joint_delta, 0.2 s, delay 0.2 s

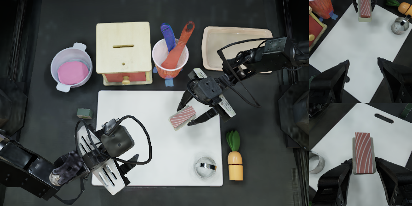R joints -19 -1 51 90 41 -128, -22 -91 93, -47 67 -58, 82 58 1, 37. L joints -33 6 17 -134 -60 89, -111 53 154, 39 -53 -75, -81 -59 0, 53. Camera -192 -12 826, 27 1 -96, 1 -100 0

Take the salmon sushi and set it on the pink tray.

R390443576434568477463 L492495499499495506501
